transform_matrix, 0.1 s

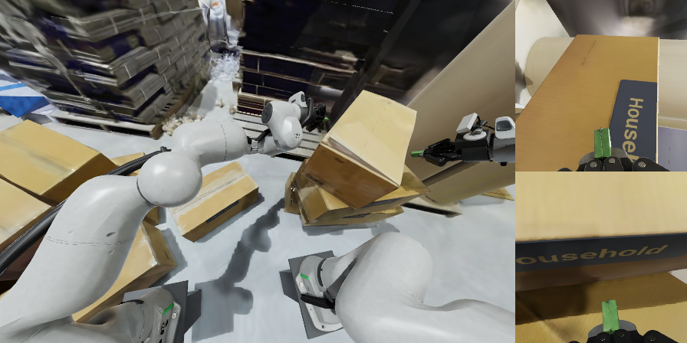R 344 -744 778, 56 25 -79, 64 -74 22, 0. L 594 -452 771, 26 -92 -29, 21 -24 95, 0. Camera 78 -4 1163, 54 -17 -82, -17 -98 9
right matrix: 0.529 0.638 0.560 0.344 0.624 -0.740 0.253 -0.744 0.575 0.215 -0.789 0.778; gripper: 0.000
left matrix: 0.944 0.206 0.259 0.594 0.305 -0.238 -0.922 -0.452 -0.128 0.949 -0.287 0.771; gripper: 0.000

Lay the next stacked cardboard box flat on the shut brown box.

right matrix: 0.528 0.638 0.560 0.347 0.624 -0.739 0.254 -0.739 0.576 0.215 -0.789 0.777
left matrix: 0.944 0.206 0.258 0.590 0.304 -0.238 -0.922 -0.457 -0.128 0.949 -0.287 0.771
